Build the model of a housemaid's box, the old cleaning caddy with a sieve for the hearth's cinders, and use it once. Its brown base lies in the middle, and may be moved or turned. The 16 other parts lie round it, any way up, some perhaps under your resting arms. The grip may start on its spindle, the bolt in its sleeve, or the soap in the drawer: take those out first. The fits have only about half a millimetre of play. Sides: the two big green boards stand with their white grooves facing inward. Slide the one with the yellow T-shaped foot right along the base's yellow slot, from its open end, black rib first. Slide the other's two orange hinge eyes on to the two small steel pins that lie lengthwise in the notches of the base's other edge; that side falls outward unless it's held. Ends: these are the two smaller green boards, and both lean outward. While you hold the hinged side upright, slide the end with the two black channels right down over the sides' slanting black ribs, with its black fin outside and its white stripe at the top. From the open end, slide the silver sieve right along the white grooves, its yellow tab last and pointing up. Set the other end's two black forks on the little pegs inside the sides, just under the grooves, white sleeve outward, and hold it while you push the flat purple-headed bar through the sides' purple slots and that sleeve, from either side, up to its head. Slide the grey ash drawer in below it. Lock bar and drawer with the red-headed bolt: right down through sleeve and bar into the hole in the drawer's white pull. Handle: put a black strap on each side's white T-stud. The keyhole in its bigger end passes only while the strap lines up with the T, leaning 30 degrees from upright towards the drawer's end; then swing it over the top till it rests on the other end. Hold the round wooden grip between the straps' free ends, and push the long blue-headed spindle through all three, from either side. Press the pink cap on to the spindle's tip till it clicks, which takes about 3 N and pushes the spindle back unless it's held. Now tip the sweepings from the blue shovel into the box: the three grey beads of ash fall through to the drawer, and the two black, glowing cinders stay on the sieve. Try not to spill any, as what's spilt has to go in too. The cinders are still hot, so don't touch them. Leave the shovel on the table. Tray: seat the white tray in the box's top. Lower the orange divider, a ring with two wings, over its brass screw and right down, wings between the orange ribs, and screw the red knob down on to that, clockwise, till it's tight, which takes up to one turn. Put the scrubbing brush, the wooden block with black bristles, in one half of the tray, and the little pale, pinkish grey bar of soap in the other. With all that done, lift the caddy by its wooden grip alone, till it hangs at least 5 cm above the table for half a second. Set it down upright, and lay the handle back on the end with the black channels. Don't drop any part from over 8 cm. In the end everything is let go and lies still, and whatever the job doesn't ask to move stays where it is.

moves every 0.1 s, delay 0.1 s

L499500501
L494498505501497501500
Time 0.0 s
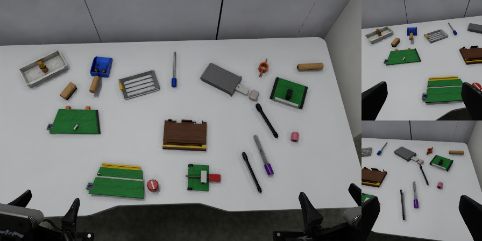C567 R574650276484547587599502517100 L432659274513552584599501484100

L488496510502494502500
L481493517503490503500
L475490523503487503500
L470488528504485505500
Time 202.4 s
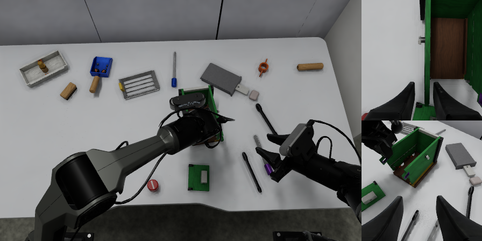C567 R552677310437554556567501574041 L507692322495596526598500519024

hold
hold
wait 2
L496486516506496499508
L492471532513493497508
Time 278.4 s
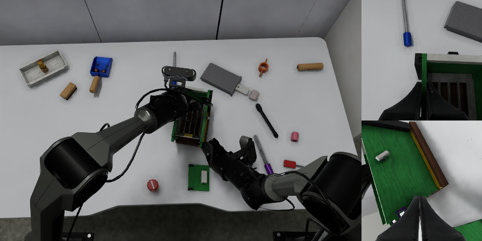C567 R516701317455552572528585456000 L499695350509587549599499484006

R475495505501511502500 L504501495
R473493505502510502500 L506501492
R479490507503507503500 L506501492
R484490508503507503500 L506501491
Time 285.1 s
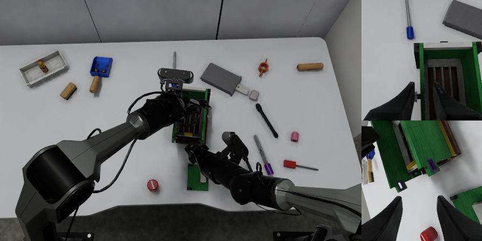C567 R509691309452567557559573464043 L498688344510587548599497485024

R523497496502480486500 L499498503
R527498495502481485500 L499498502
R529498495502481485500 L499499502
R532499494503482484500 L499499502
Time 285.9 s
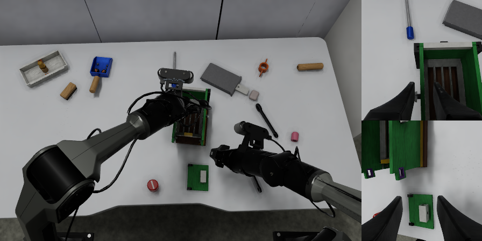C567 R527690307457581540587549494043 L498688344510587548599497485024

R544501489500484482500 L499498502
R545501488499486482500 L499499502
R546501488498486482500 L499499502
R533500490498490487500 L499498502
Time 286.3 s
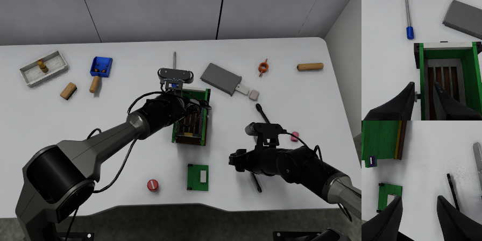C567 R541690304468589533595531509043 L498688344510587548599497485024

R533499489498491487500 L499499502
R536498488498491486500 L499499502
R532498490498493488500 L499498502
R535500488497493487500 L499498502
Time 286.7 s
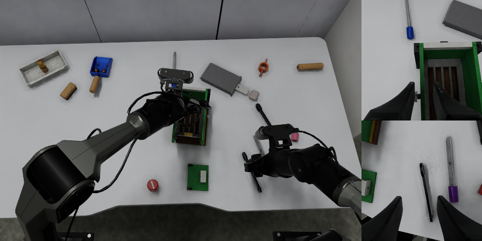C567 R552690301478594527597517518043 L498688344510587548599497485024

R535502488496493487500 L499499503
R533503488496493488500 L499499503
R522511492497495492500 L499499502
R511516497499497495500 L499498502
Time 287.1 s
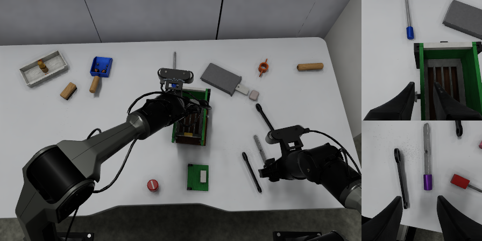C567 R563691298489597522597505524043 L498688344510587548599497485024

R505519500 L499498503
R502517503 L499498502
R501515503 L499498502
R500512503 L499498503
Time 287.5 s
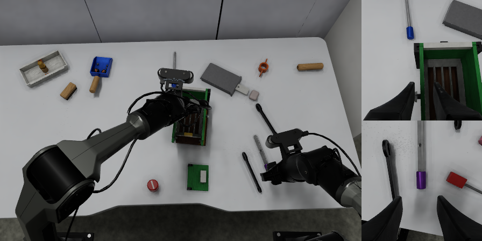C567 R565696298492597521596502527043 L498688344510587548599497485024

R500511502 L499499502
R500510502 L499498502
R501511502 L499499502
R501510502500500500500 L499499502
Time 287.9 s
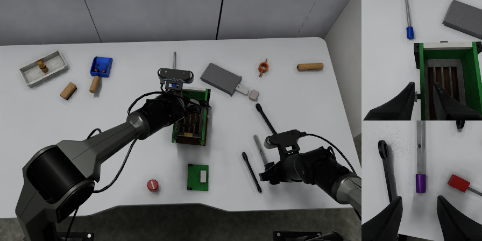C567 R565700299492597521596502527043 L498688344510587548599497485024

R501507501 L499498502
R500504500 L499499502
R500502499 L499498503
L499498503
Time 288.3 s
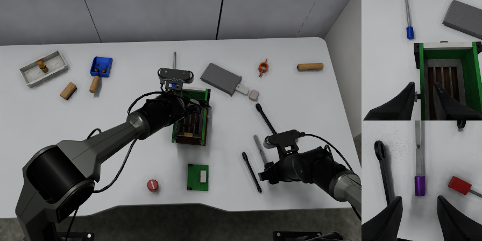C567 R565701299492597521596502526043 L498688344510587548599497485024

L499499502
L499499502
R500502499 L499498503
L499498502
L499498502
L499499502
L499499502
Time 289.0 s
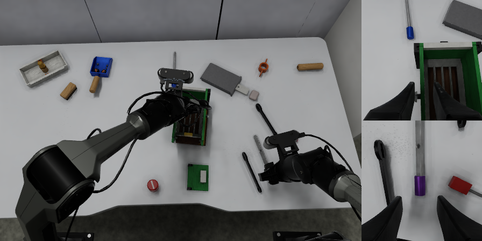C567 R565701299492597521596502526043 L498688344510587548599497485024

L499498503
L499499502
R500508502 L499498502
R499515504 L499498502
R499517506500500502500 L499498503
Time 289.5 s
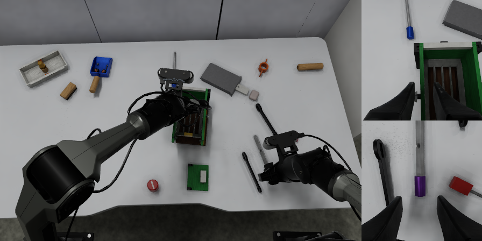C567 R565703299492597521596502527043 L498688344510587548599497485024

R499515506 L499499503
R499513505 L499499502
R498511503 L499498502
R498509503 L499498502
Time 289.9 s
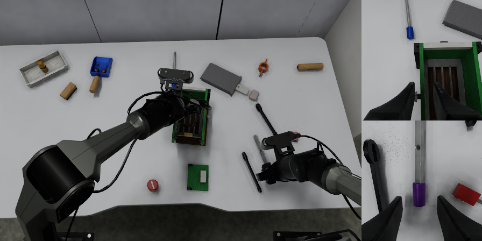C567 R565708300491597521596503528043 L498688344510587548599497485024

R498508503 L499499503
R499508503 L499499503
R499508502 L499498502
R499505501 L499498502
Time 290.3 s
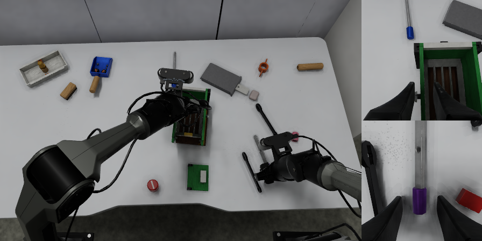C567 R564711301491597521596503528043 L498688344510587548599497485024

R499502501 L499499503
L499499502
L499498502
L499499502
L499498503
L499498503
L499499502
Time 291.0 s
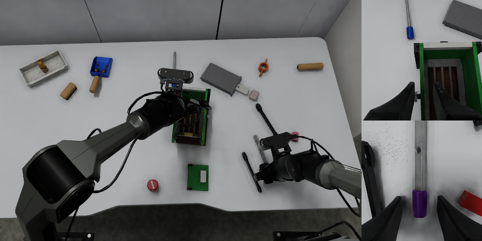C567 R564712301491597521596503528043 L498688344510587548599497485024

L499499502
L499498503
L499499502
L499498502
L499499502
R500500500500500500460 L499499503
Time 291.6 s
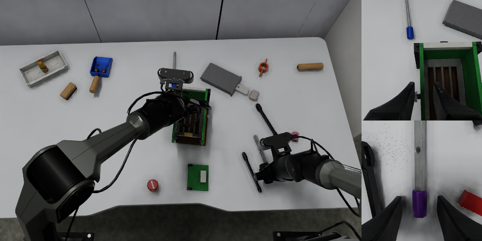C567 R564712301491597521596503527043 L498688344510587548599497485024

R500500500500500500460 L499499502
R500500500500500500471 L499498502
R500500500500500500484 L499498503
R500500500500500500484 L499499502
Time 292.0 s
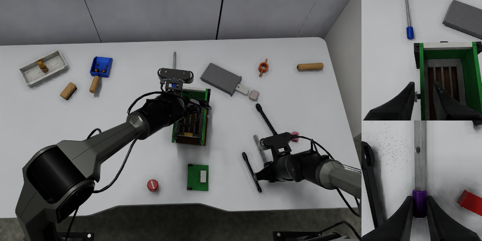C567 R564712301491597521596503527017 L498688344510587548599497485024

R500500500500500500484 L499499502
L499498503
L499499503
L499499502
L499498502
L499498502
L499499502
L499499503
L499498502
L499498503
L499498502
L499499502
L499499502
L499498502
R499486501 L494478507503499500500
R498473501 L489457511504499500500
R491466508501499502490 L479457521507498500500
R483467513502499503490 L472468527510498499500
R477470518503498504490 L467483529511498500500
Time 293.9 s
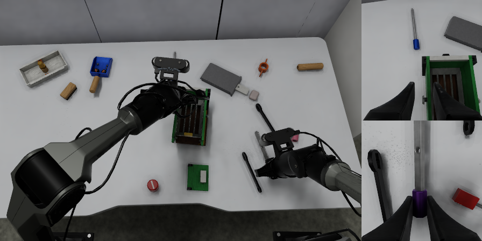C567 R563705303490597521596504527017 L494678348509585552599498486024

R472472521503498505490 L465489529511499501500
R469473521503498505490 L464490528512500501500
R467474521502498505490 L464490527512500501500
R477483513501499504490 L476492519509501500500
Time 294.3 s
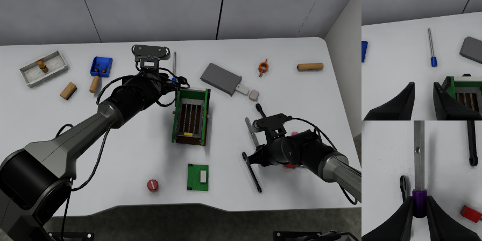C567 R554697310485596525595508529017 L482673357508578561599499488024

R476484510500499504490 L475492517509501500500
R472482509500498504490 L471491516509501501500
R466477513501498505490 L466490518511502501500
R475483509500498504490 L474492514508501501500
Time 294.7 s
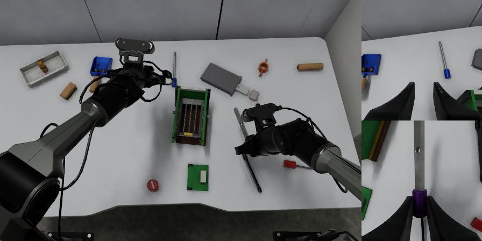C567 R546691315480594527594512531017 L473670362508572569599501487024

R475483507500498504490 L472492511509502501500
R471481505500497505490 L469492510509503501500
R464476506500497506490 L463490511511504501500
R474481505500498504490 L473493509508503501500
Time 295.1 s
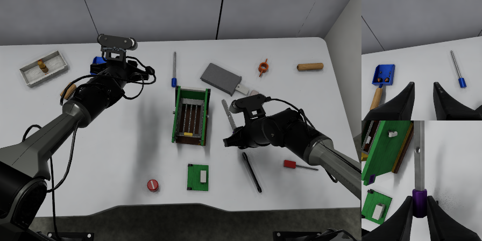C567 R537685318474593527593516533017 L462668366508566575599504486024

R473481502500498504490 L472493504508504502500
R470479501500497505490 L469494500508505502500
R464475501500496506490 L463493498509506502500
R474481500500497505490 L473495499507505501500
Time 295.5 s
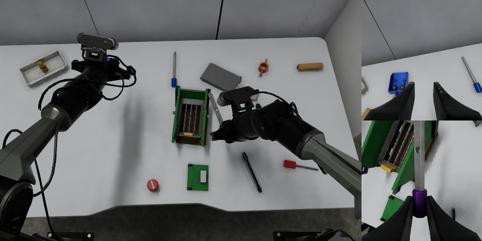C567 R527679320469591527591521535017 L451665367509559580598508483024

R474481498499497504490 L475497493506506502500
R471478496499497505490 L473499487506508502500
R464473495499496506490 L468500481506510502500
R474480495499497505490 L477501486504508502500
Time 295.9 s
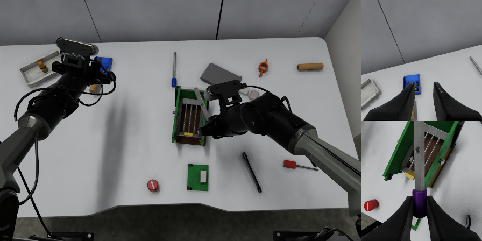C567 R518673320463589526589526538017 L441663365513553584597511478024

R474480493499497505490 L483504480503509502500
R471478491499496505490 L485507473501511500500
R465473490499495506490 L483510466501512500500
R475479492499496504490 L488508475500509500500
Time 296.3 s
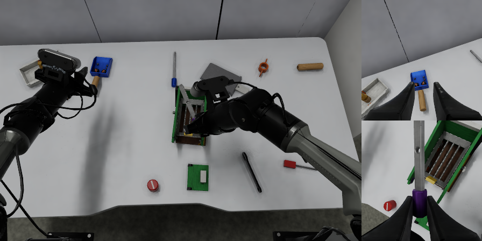C567 R508667319457587524586531540017 L433664358520550584594514470024

R475479490499496504490 L494510472499509499500
R473477487499496505490 L496512467498510498500
R468472484498495506490 L497515459497512497500
R477478488499496505490 L500512470498509497500
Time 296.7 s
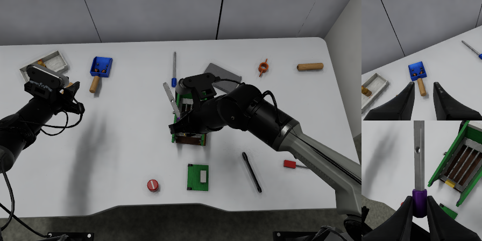C567 R499660316452585522583536543017 L429666348528550582591514461024

R477478486498496505490 L504512469497508496500
R475477483498495505490 L505513465496509496500
R470472479498494506490 L506516458495510495500
R478479484499495504490 L506512469496508496500
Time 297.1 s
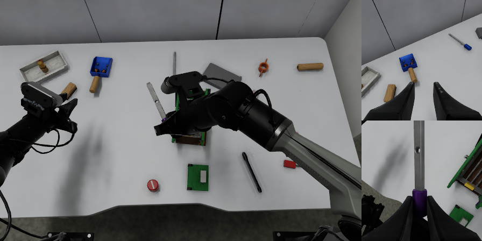C567 R491654312446582518579542546017 L428670337536551578587511452024

R479485485498497502490 L509512468495508495500
R478491485496498500490 L511512464495508494500
R474492482495498500490 L514515457493509492500
R478508488495501495490 L512512469494507494500
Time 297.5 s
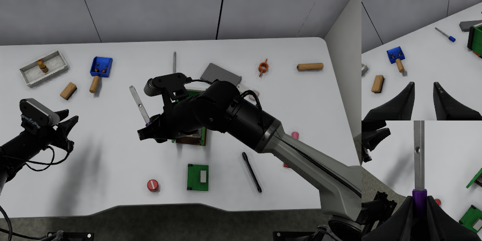C567 R483649308443581514576546546017 L430673327544553573583506445024

R482523495494505491490 L509507482496504496500
R487529500495507489490 L505503493498501497500
R490534502495508488490 L503503496498500497500
R490535502496508487490 L503503496498500497500
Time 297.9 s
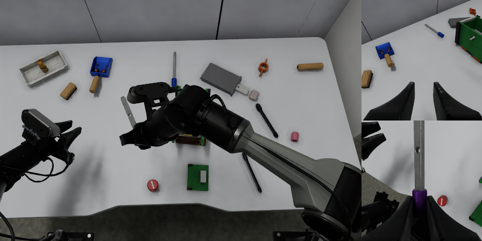C567 R476657306451587510582542538017 L432674321549553569581502441024

R491531501497508488490 L503503497498500497500
R492533500498509488490 L503503497498500497500
R492534500499509488490 L503503497498500497500
R493532500499509488490 L503503497498500497500
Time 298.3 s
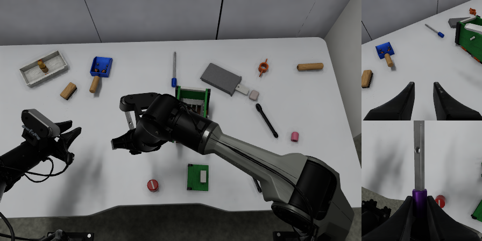C567 R473670306464593510591532528017 L432674321549553569581502441024

R494534500500509488490 L503503497498500497500
R495535499501510487490 L502502497
R495533499501510488490 L502502498
R496534498502510488490 L501502499
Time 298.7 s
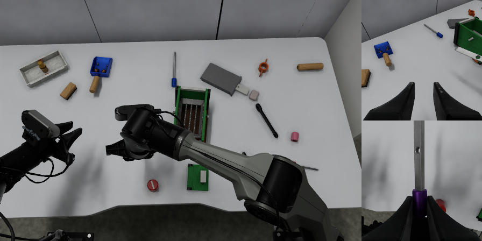C567 R470683306478597512597520517017 L433674321550553569581500442024

R497535498503511488490
R498532499504510489490
R499531499505509490490
R501527499505507491490
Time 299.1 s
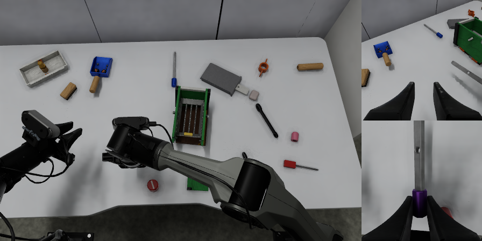C567 R468697305491598515600508506017 L433674321550553569581500442024

R501523499504506493490
R501517500504505494490
R501512501503503496490
R502509502502501498490
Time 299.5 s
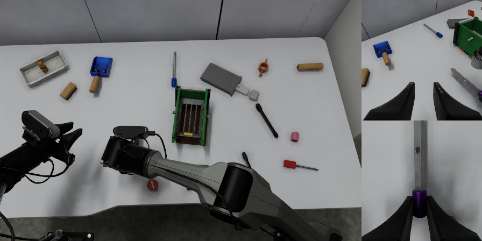C567 R468706304500598519600500499017 L433675321550553569581499442024

R501506502
R501505502
R501506502
R502507502
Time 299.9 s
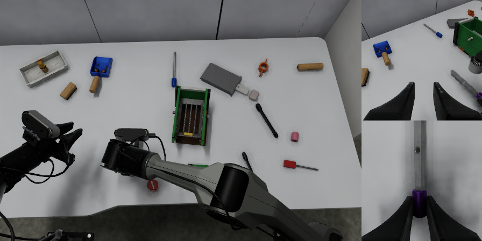C567 R468709304501598519600499498017 L433675321550553568581499442024

R502507503
R502506503
R502503503
R502502503
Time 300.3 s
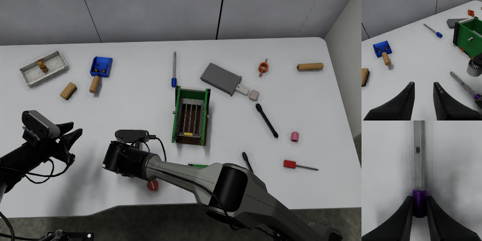C567 R468711304501598519600500498017 L433675321550553568581499442024

R503502502
R503501502
R503501502
R503502502
R503502502
R503501502
R503501502
R503501502
R503502502
R503501502
R503501502
R503501501
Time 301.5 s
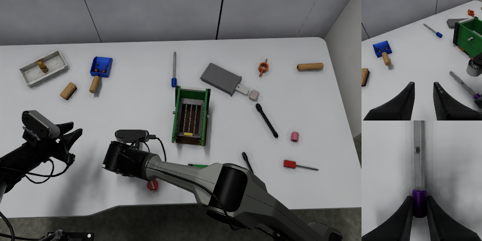C567 R468711304501598519600500498017 L433675321550553568581499442024

R503501501501500499528
R503501502501500498528
R502501502501499499522
R502499502
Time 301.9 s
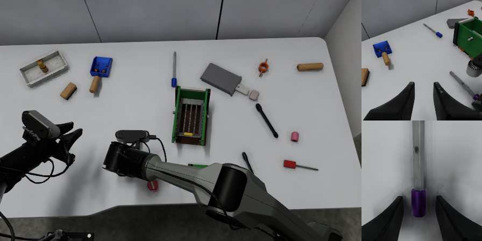C567 R468712304501598519600499498042 L433675321550553568581499442024

R501497502
R501497502
R501496502
R501496502
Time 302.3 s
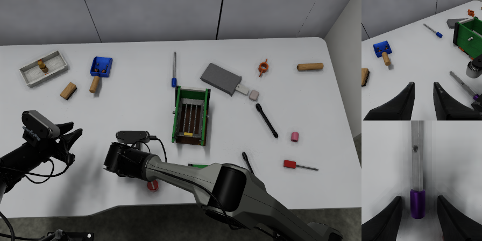C567 R469713304502598519600499499043 L433675321550553568581499442024

R501496502
R500486500
R500477497
R499469495
R498463494
R499470496
R500480497
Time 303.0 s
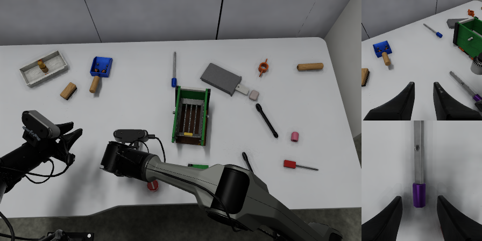C567 R468707303501598520600499499043 L433675321550553568581499442024

R501488498
R500490499
R500490499
R500490499
R500490499
R500490499
